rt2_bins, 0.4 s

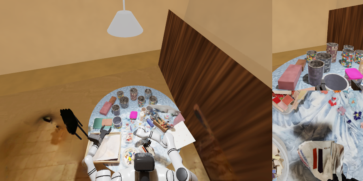R 283 -92 110, -9 -26 -96, 54 -82 17, 9. L 426 313 245, 92 -29 -28, -30 -95 2, 62. Camera -46 60 1306, 67 -3 -74, -3 -100 1

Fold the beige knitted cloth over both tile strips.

0 110 154 116 125 120 113 255 128 128 128 128 128 128 0
